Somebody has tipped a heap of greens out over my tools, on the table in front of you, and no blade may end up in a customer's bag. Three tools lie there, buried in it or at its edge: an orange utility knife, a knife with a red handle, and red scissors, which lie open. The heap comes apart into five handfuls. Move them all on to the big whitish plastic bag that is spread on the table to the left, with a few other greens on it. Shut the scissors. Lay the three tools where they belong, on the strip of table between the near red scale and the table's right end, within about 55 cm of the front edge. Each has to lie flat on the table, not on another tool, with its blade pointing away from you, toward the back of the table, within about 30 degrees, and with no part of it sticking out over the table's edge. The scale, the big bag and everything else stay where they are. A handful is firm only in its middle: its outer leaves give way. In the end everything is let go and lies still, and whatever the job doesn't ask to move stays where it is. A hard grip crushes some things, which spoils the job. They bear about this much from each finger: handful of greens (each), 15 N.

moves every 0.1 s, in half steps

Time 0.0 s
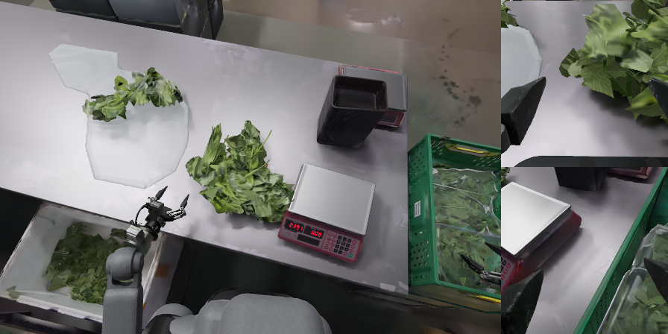C565 R659699281470560574593502536088e626678154 L435734337535529589593499463088e407744184

L516488507
L531476514
L562452524498500500500e452496557
L578440531e412466577
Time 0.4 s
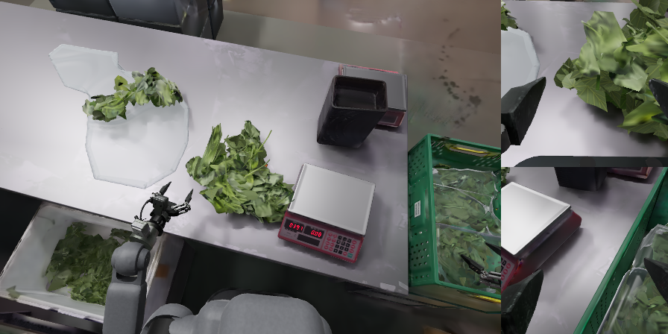C565 R659699281470560574593502536088e626678154 L441728341533530590594498466088e402743191

L595434534498504502500
L595440534
L586450532496502503500e414434628
L577466527496500501500e439442623
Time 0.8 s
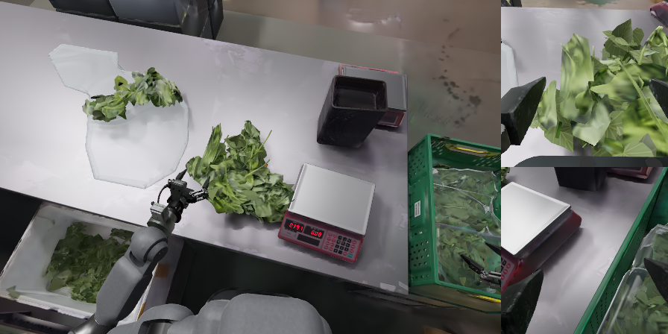C565 R659699281470560574593502536088e626678154 L457717348532533589594497467088e383731214

L573472526496500501500
L548482515
L546488517492498502500e479452596
L556500525484492499500e499462637
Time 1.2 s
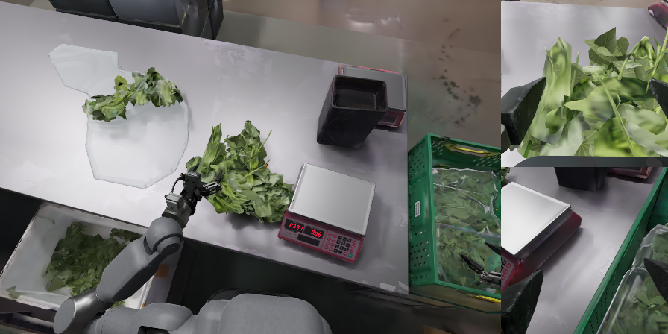C565 R659699281470560574593502536088e626678154 L467715352530538588595494470088e380725234

L568492531482492500500
L551492520489496498500
L549496523492496500500e536492595
L554516526484492499500e549488609
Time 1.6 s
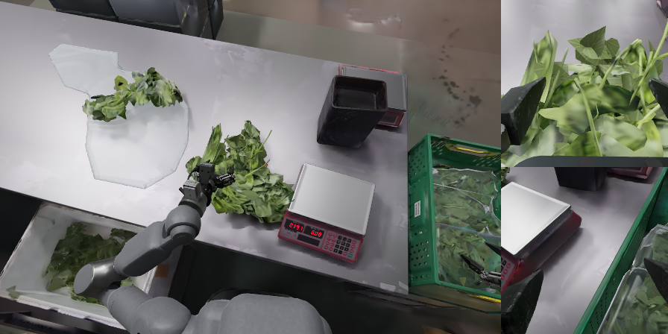C565 R659699281470560574593502536088e626678154 L477716356526547585597491476088e387726258

L569516531482492500500
L545506521489496498500
L538514519491498498500e520476549
L533526520492494500500e515470544
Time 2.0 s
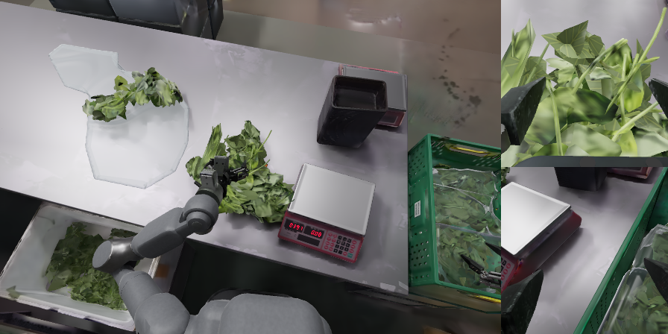C565 R659699281470560574593502536088e626678154 L487718360524553581597487480088e396725273

L535530520492496502500
L531526514492498500500
L521518512494496499500e508472527
L518516509e495460524
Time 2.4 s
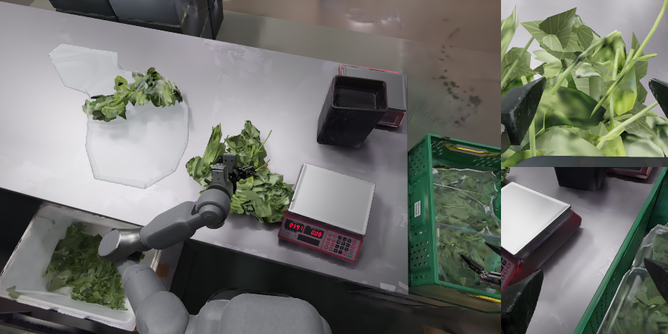C565 R659699281470560574593502536088e626678154 L492723363522557579598485483088e400722279

L512514508498500502500
L509516506496500501500
L509514506e495470513
L511514506e491460514
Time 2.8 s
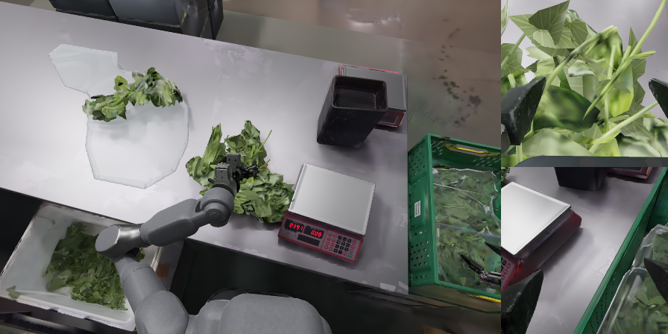C565 R659699281470560574593502536088e626678154 L495725364522558579598485484088e399717282

L506512507498498502500
L507512505
L505508503e496478509
L502504502e491476504
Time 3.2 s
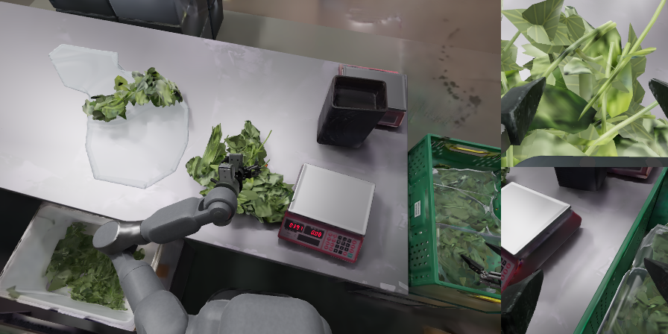C565 R659699281470560574593502536088e626678154 L496727364521558578598485485088e398713283

hold
hold
hold
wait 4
L498518502496498501500
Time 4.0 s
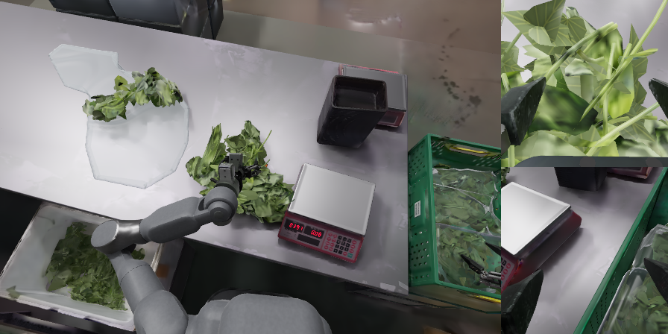C565 R659699281470560574593502536088e626678154 L496727365521559578598486485088e398712284

L498536502495496503500
L499546504493496506500
L501546506493496506500e504484511
L502536510e498476511
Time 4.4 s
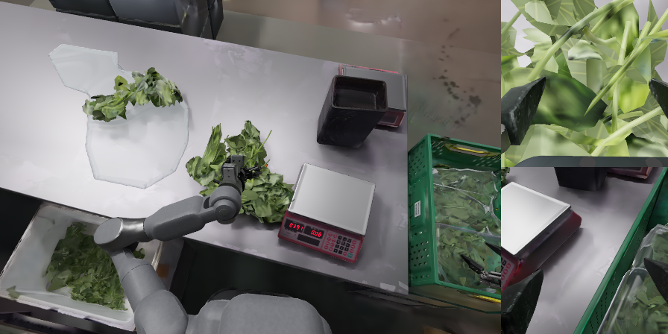C565 R659699281470560574593502536088e626678154 L496735365517563576599487488088e399712285

L503526514
L501522516
L503520514
L504516507
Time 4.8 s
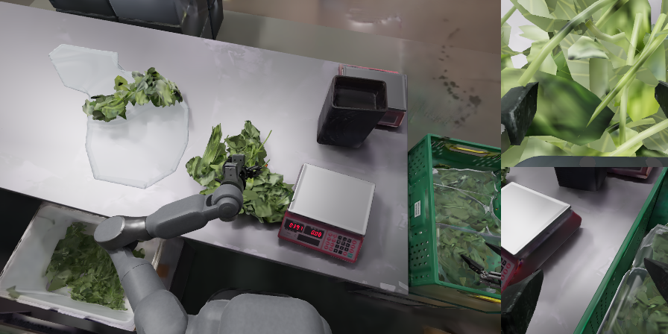C565 R659699281470560574593502536088e626678154 L496739368516563576599488489088e399711286

L503508504500500500495e496488503
L502504502500500500495e496486503
L500500500500502502492
L500500500500500500492
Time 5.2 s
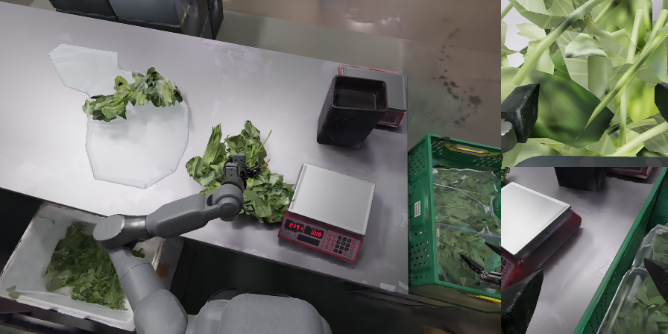C565 R659699281470560574593502536088e626678154 L496740369516563576599488488083e399709286

L500500500500500500492
L500500500500500500492
L500500500500500500495
L500500500500500500495
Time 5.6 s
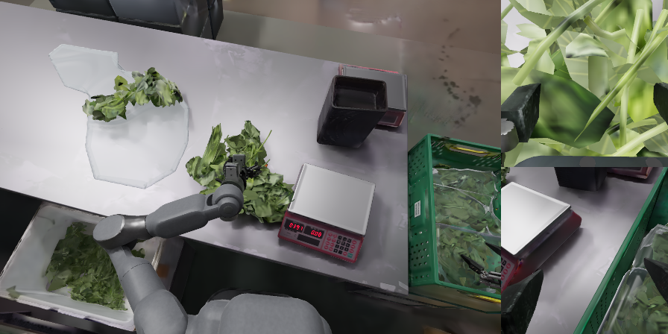C565 R659699281470560574593502536088e626678154 L496740369516563576599488489082e399709286

L502494500500500500506
L502486500
L504480501
L507474503
